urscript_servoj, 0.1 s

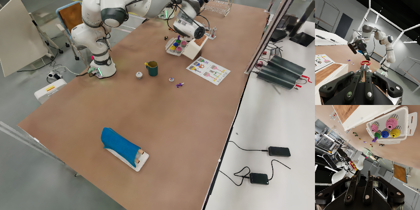R joints -20 41 56 -102 43 107 27, 407 -49 285, -64 72 -27, -53 -66 -53, 30. L joints -15 6 -13 -139 -109 110 116, 414 82 288, 1 -100 -6, -85 -4 52, 8. Camera 861 -1148 858, -32 50 -81, 86 50 -3
servoj([-0.3486, 0.7178, 0.9698, -1.7884, 0.7577, 1.8618, 0.4764]) # right
rq_move(168) # right
servoj([-0.2605, 0.1113, -0.2217, -2.4327, -1.9048, 1.9174, 2.0292]) # left
rq_move(232) # left

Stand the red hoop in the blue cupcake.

servoj([-0.4864, 0.5993, 1.0446, -2.0118, 1.0079, 2.0447, 0.2096]) # right
rq_move(167) # right
servoj([-0.2600, 0.1467, -0.2242, -2.3975, -1.9519, 1.8798, 2.0705]) # left
rq_move(254) # left
